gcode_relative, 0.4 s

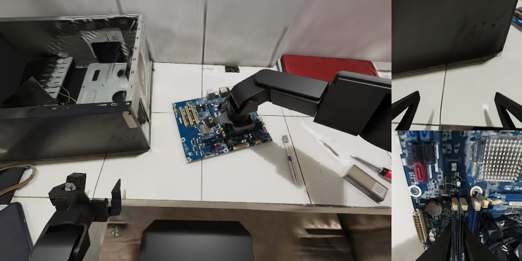R 536 -109 39, -1 -1 -100, 95 30 -1, 14. L 337 275 85, 85 10 -51, 1 -99 -17, 99. Base. Camera 217 22 554, 52 0 -85, 2 -100 2

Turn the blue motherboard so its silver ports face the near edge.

T1 G91 G1 X-1.1 Y-0.1 Z7.1 A0.1 B-0.1 C0.2 S0.0
